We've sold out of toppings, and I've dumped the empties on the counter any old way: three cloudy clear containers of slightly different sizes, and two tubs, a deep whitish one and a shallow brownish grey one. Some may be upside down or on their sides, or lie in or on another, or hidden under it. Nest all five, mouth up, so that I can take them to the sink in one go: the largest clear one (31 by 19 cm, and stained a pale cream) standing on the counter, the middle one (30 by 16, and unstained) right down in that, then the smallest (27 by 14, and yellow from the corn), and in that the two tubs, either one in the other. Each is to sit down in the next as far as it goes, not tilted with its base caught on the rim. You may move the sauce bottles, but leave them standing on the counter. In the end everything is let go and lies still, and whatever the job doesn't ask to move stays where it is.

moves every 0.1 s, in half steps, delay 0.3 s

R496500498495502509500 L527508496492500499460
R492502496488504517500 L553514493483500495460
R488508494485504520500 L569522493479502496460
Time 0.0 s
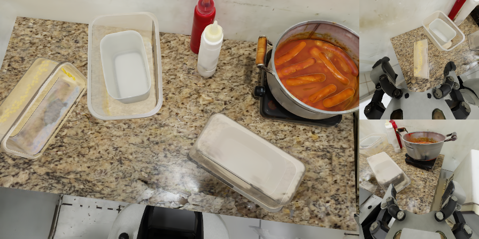C576 R607646245474524593596499527121e578629122 L392615296539558571588500452121e363627191

R486508496485504520500 L566526493480502498460
R486510496485504520500 L566528493480502498460
R486512496485502520500e501500502 L566530496479500496460
R488514497485502520500e500516503 L566530496479502496460
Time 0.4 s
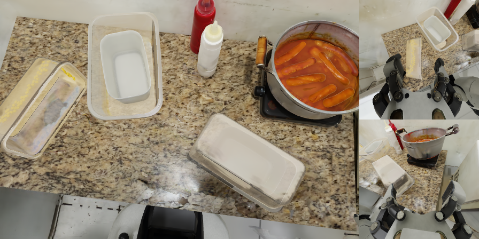C576 R606647245473528592596516523121e579624120 L404619295541566563588491453062e362622194

R490504503488506520500 L566530493479502496468
R487508500486504521500 L565530494479500496484
R486510498485502520500e501514504 L565530494480502498500
R489512499485504520460e497530505 L565530494480502498500
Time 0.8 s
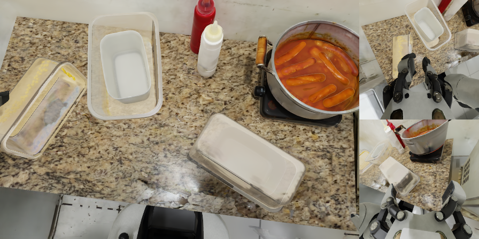C576 R603649245472533590593533517121e580622120 L417624294543573553587480455000e360615199

R488504502491506520460 L565532494479500496500
R487508500488504520460 L565532494479500496500
R487512500486504521460e502516506 L562532494480502498500
R487512500486504521460e501528507 L560532495480502498500
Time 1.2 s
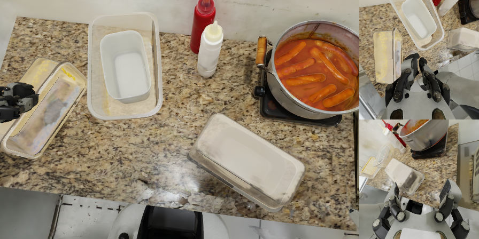C576 R601651245469537588587548510088e581623121 L431629293546578543587471459000e359606206

R487506503489504522460 L560532495478500498500
R487508500488504520460 L560532495478500498500
R487512500487504518470 L559532496480500498500
R489512499485502520487e505520509 L559532496480500498500
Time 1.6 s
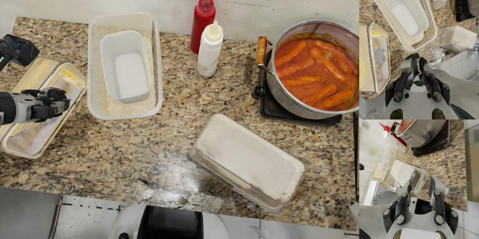C576 R599653245466540585578562502031e582625122 L444635292549582530585462463000e361595215

R486510498486502521500e503526510 L559532496480500498500
R490504503489506522500 L559532496480500498500e533476561
R488510502486504521500 L560532498479500496500e537484562
R487512500486502521500 L563530498479500496500
